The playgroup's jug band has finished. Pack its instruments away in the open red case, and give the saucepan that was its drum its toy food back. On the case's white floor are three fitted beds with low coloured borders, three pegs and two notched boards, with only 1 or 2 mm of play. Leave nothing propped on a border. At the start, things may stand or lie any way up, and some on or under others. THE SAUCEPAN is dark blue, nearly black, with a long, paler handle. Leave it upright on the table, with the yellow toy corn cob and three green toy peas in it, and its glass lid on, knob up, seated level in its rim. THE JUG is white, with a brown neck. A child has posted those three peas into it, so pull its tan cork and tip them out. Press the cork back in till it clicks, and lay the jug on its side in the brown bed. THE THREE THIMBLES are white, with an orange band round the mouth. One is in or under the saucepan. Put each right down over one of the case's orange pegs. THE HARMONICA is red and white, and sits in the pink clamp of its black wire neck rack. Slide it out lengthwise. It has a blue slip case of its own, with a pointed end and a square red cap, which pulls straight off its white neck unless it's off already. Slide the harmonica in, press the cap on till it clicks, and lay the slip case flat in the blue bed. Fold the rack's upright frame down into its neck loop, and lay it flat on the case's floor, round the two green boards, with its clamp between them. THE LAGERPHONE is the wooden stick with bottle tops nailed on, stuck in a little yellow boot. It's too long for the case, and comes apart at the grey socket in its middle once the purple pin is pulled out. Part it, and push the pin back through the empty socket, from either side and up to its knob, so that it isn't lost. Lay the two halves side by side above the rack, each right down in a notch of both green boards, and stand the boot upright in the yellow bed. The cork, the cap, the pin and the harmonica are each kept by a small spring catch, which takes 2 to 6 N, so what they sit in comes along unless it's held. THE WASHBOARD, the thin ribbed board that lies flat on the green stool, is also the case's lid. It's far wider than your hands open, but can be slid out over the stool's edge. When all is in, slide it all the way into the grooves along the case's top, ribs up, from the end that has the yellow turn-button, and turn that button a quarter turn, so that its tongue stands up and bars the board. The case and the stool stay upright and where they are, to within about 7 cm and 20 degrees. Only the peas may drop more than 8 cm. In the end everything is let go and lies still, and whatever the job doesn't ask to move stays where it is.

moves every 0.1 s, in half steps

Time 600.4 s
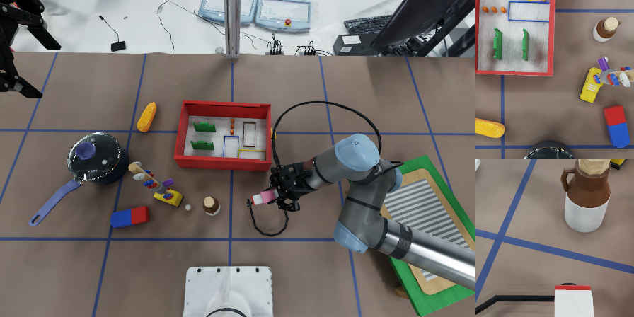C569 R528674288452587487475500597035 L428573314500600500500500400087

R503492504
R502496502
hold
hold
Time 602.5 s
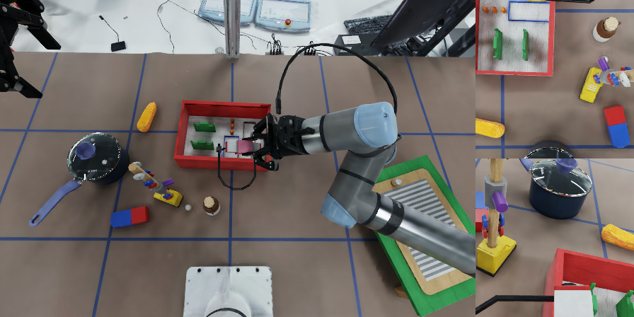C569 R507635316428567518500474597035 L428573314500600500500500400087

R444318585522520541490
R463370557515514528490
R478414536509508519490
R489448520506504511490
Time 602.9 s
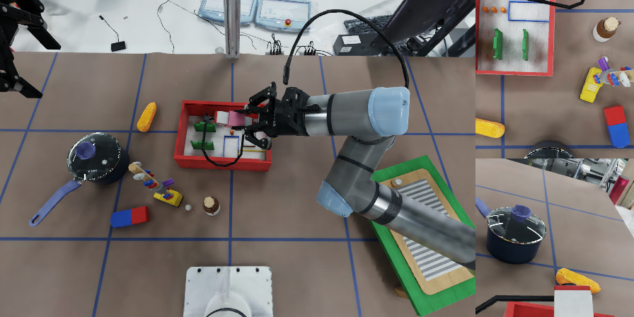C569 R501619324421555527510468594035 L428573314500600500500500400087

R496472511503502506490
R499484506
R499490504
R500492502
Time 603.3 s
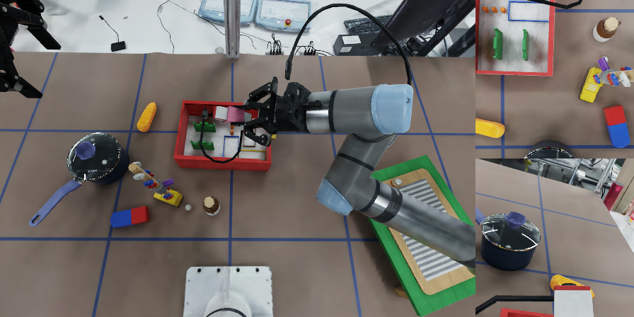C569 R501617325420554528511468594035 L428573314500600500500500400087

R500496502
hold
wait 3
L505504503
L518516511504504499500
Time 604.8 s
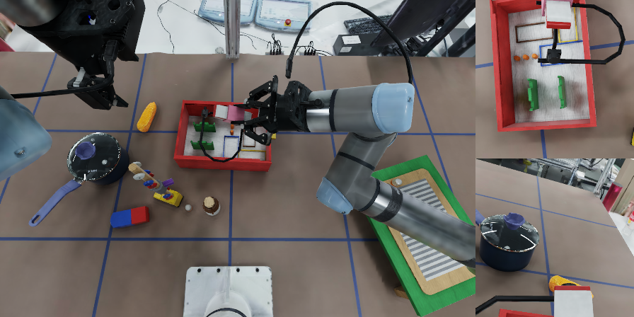C569 R501616325420553528511467594035 L454590323510598519488520403087

L670578496525512467500
L646562488519508468500
L611544486514506475500
L573528489509504482500
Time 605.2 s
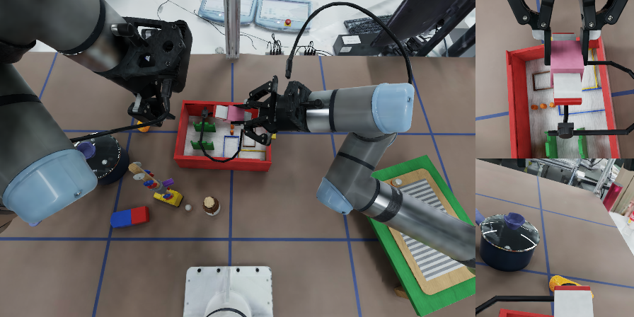C569 R501616325420553528511468594035 L472597323523594527487530405087

L543518492504502489500
L521510494
L509506496
L504504497
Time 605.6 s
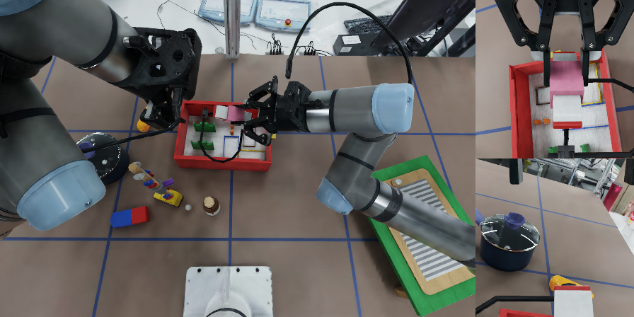C569 R501616325420553528511468594035 L476599322527592528488532406087

L502504500
hold
hold
hold
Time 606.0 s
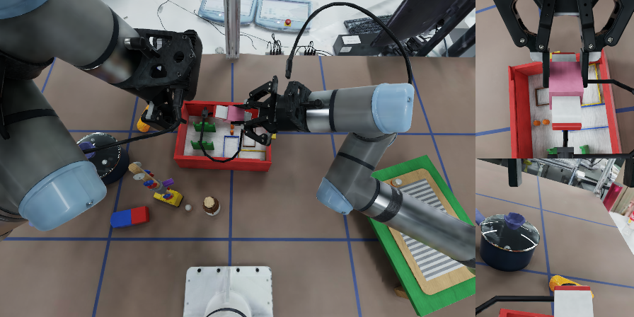C569 R501616325420553528511468594035 L476599322527592528488532406087

hold
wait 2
L510504498500500500460
L522508498500500500460
L532512498500500498460
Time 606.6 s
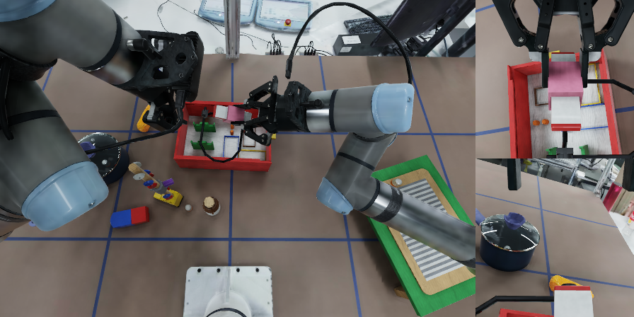C569 R501616325420553528511468594035 L477600322526592528488532406083

L540514499
L545514500500500498462
L545518500500500498478
L545518500500500498493
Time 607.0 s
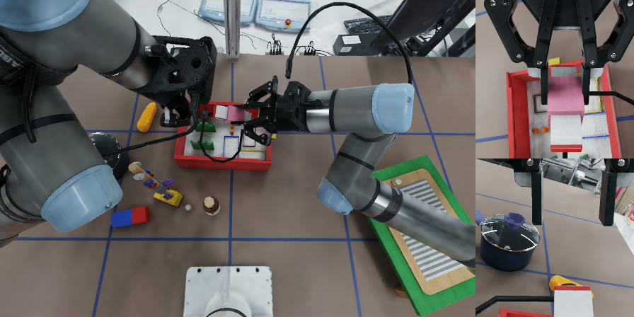C569 R501616325420553528511468594035 L481602322527592528488531406047

L545520500502502498494
L541518501
L539518501
L529512501
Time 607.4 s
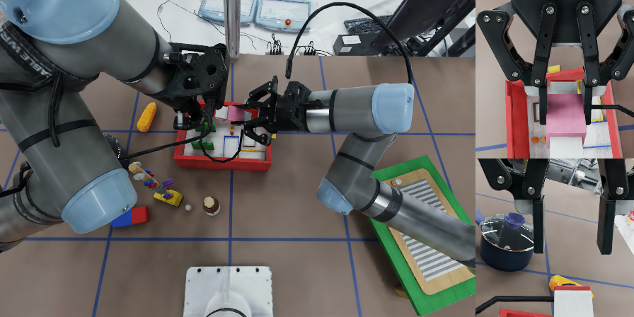C569 R501616325420553528511468594035 L486605322528592528488532406042

L525514502
L519516503
L517516505
L515518505
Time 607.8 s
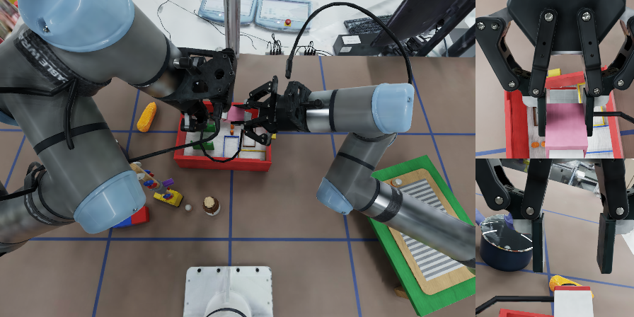C569 R501616325420553528511468594035 L489607322528592528488532406041

L513518506
L513516504
L511514504
L509514505
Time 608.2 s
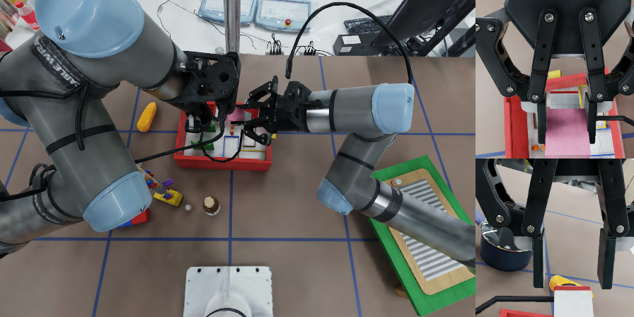C569 R501616325420553528511468594035 L490609323528592528488532406041

L507512503
L507512503
L505512503
L505510503
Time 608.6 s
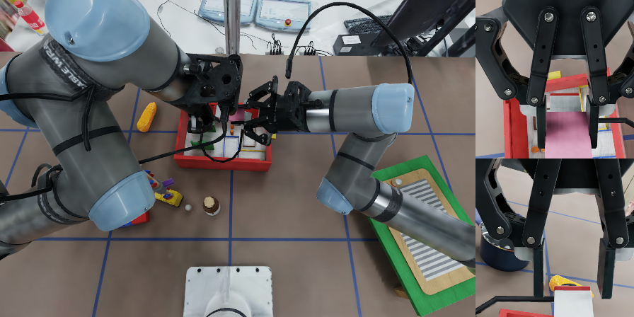C569 R501616325420553528511468594035 L491610323528592528488532406041

L503510504
L503510504
L502508502
L502508502
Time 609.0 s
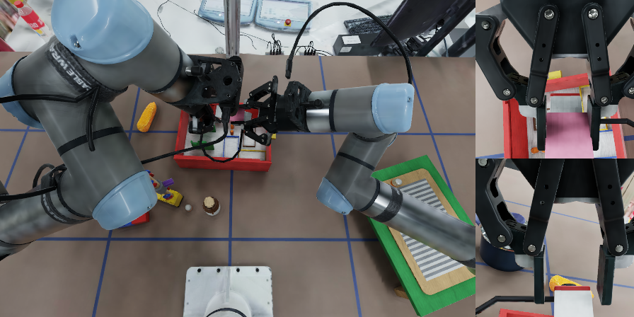C569 R501616325420553528511468594035 L491611324528592528488532406041

L502508502
L502508502
L502508502
L502508502
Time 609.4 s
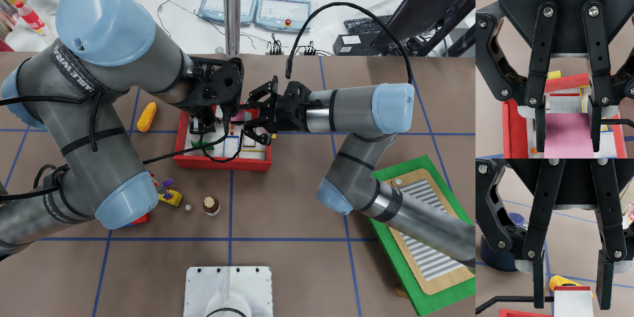C569 R501616325420553528511468594035 L491612324528592528488532406041

L502508502
L505508503
L503508504
L502506502
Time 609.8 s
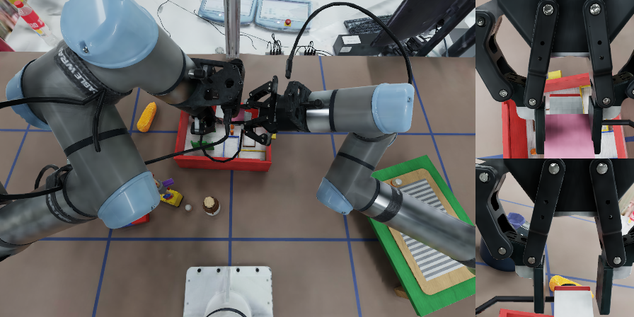C569 R501616325420553528511468594035 L492613324528592528488532406041

hold
hold
hold
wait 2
L500498500500500498460
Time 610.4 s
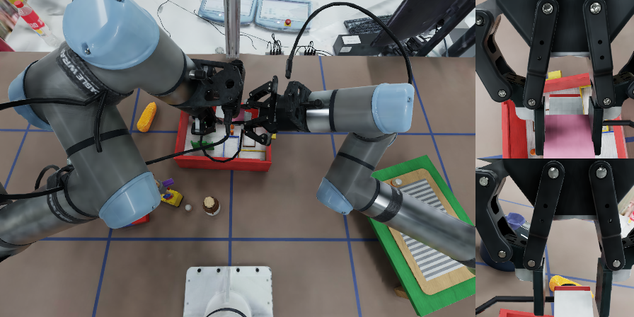C569 R501616325420553528511468594035 L492614324528592528488532406041

L500498500500500498460
L500498500500500498460
hold
L500498500500500500466
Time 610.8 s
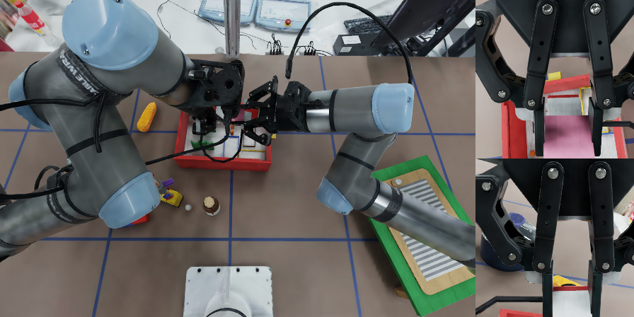C569 R501616325420553528511468594035 L492614324529592528488532406028

L500498500500500500471
L500498500500500500471
L488494500500500500471
L478488500
L467484500
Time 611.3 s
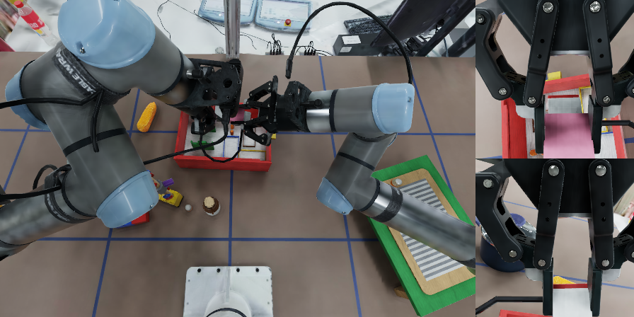C569 R501616325420553528511467594035 L492613324529592528488532406028

L470486501
L467486500
L465484500
L465484500
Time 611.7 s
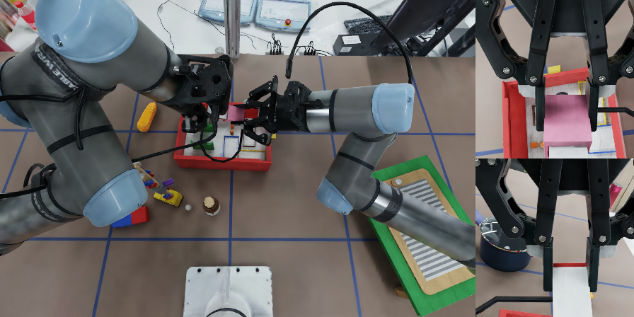C569 R501616325420553528512467594035 L487611324529592528488532406028

L465484500
L467486500
L469486499
L472488501
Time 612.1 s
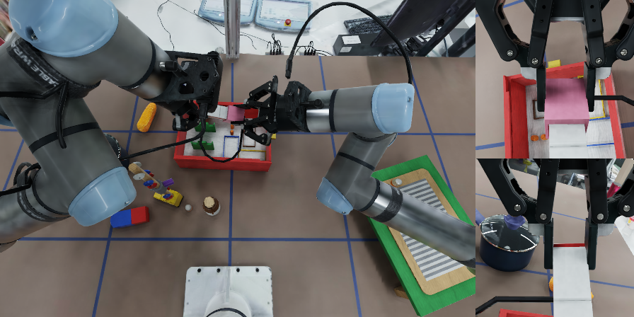C569 R501616325420553528511468594035 L483610324529592528488532406028

L474488501
L476490500
L478492500
L482492501
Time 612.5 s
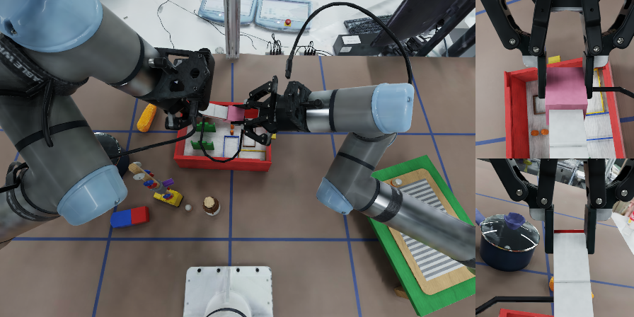C569 R501616325420553528511468594035 L480608324529592528488532406028

L484494501
L486494500
L486494500
L486494500
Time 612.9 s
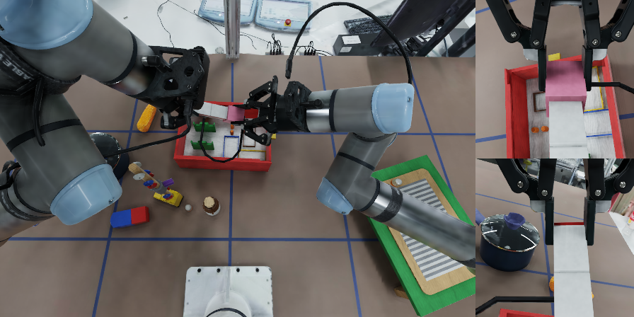C569 R501616325420553528511468594035 L479607324529592528488532406028

L488496500
L488496502
L490496502
L490496502
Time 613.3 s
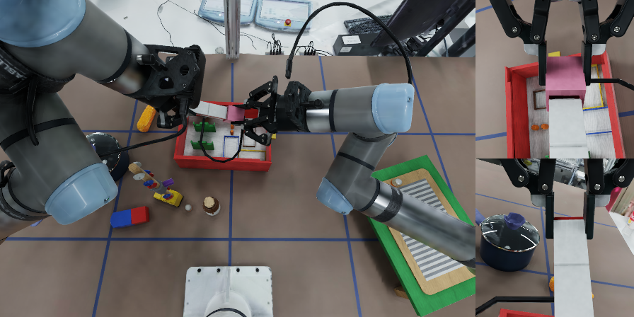C569 R501616325420553528511468594035 L477607324529592528488532406028

L492496501
L492498501
L492498501
L492498501
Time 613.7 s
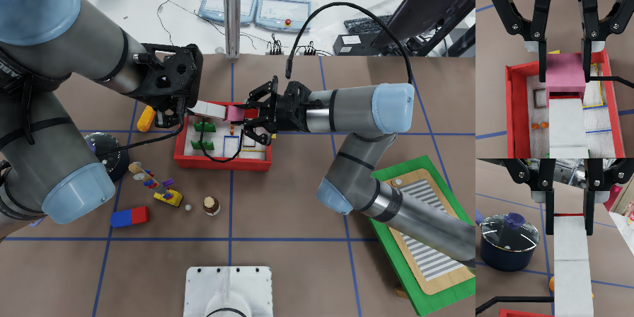C569 R501616325420553528511468594035 L476606324529592528488532406028

L492498501
L492496499
L492496499
L492496499
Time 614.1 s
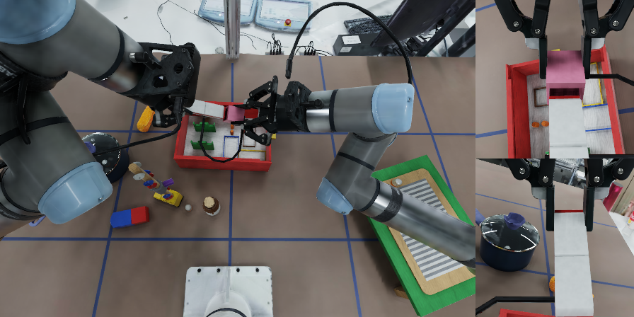C569 R501616325420553528511468594035 L475606324529592528488532406028

L492498501
L494500501
hold
hold
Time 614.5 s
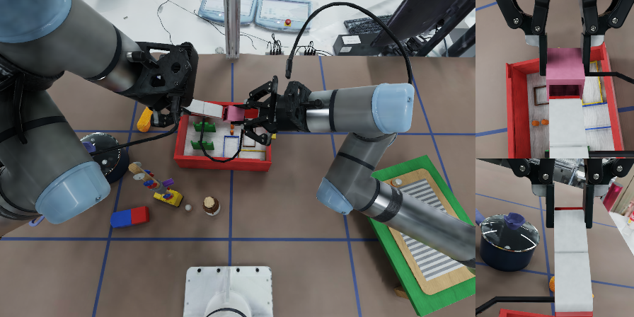C569 R501616325420553528511468594035 L475606324529592528488532406028

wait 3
R546496528504506499490
R652486589516516499490
R758470635526526499490
R737470622524524500490
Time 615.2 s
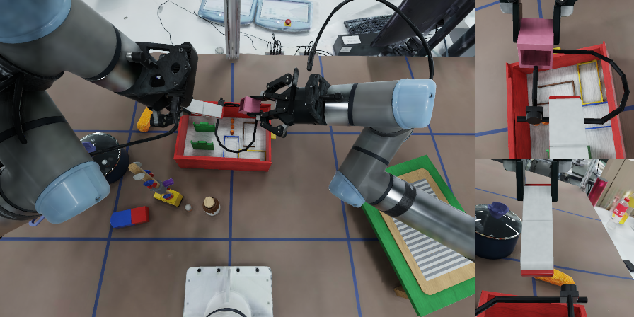C569 R515615334422552535516463591035 L475606324529592528488532406028

R683474589518518501490
R661474569516516501490
R607482542512510500490
R574488527508508501490
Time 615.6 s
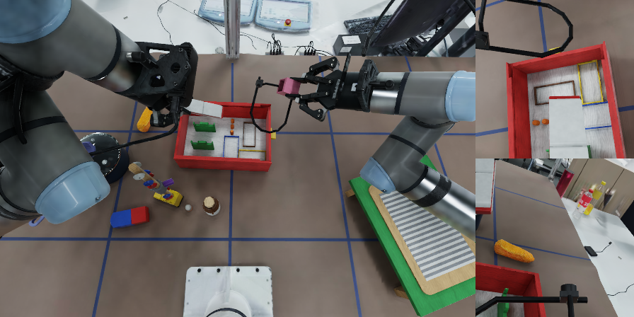C569 R536612343425549544523456587035 L475606324529592528488532406028

R544492517504504499490
R522496508
R511496504
R504498501
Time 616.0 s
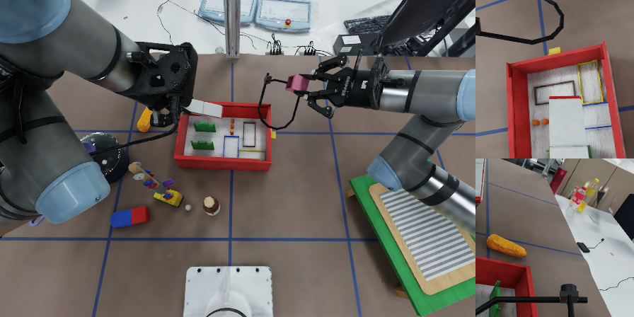C569 R540611345426549546524455586035 L475606324529592528488532406028

hold
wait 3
L492504501500496498490
L473512507499488496490
L440526515500474490490
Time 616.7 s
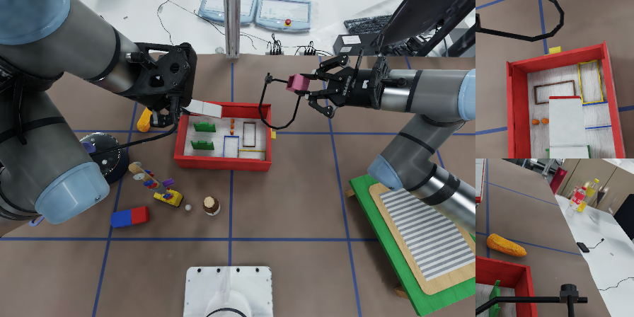C569 R540611345426549546524455586035 L474607324529592528490532406028

L400540520499458484490
L360548525500442478490
L329550520501430471490
L305544512500422465490
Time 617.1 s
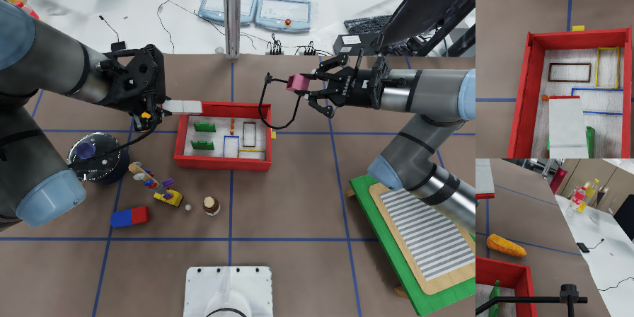C569 R540611345426549546524455586035 L459612327530589534513532406028

L291532503501418459490
L291518491501418457490
L300502481500422455490
L320490473499430458490
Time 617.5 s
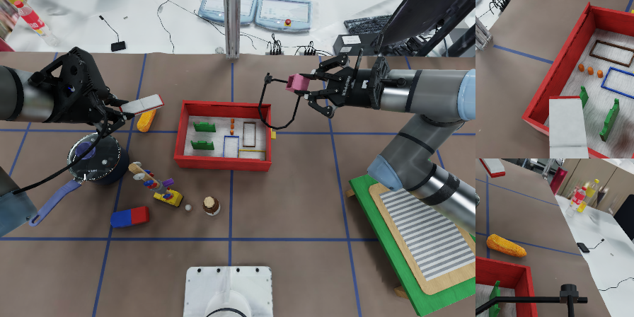C569 R540611345426549546524455586035 L437616327531585543544527415028

L351484472500440464490
L390482475499456472490
L428486482501472482490
L457490489500484490490
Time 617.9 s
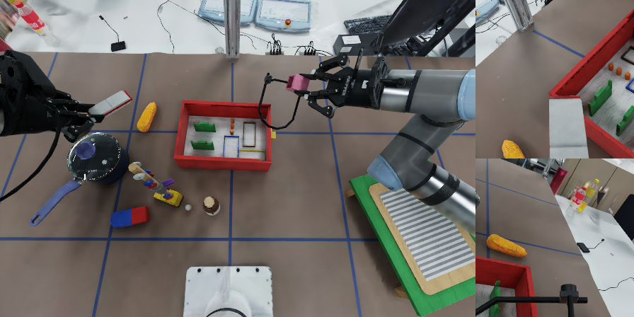C569 R540611345426549546524455586035 L420614323532580550567519428028

L479494494501492494490
L489496498
L494496499
L496496501
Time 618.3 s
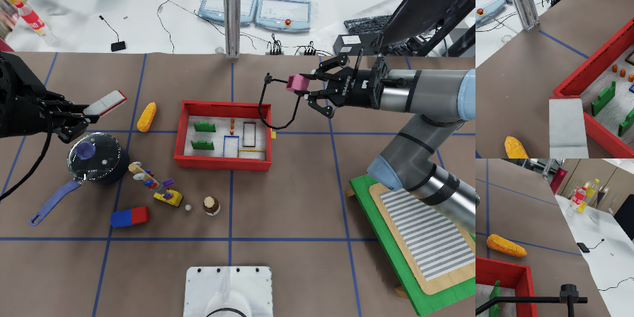C569 R540611345426549546524455586035 L418614323532580551569517430028

hold
hold
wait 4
L507520505500498500490
L519570515499492496490
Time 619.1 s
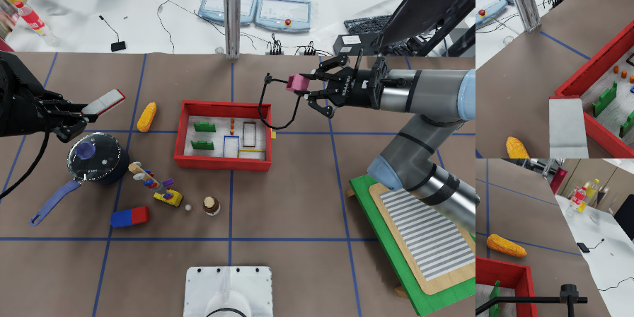C569 R540611345426549546524455586035 L418614323532579552569517430028

L536644522498484490490
L552724519497476484490
L545698514498480486490
L550742493499476482490
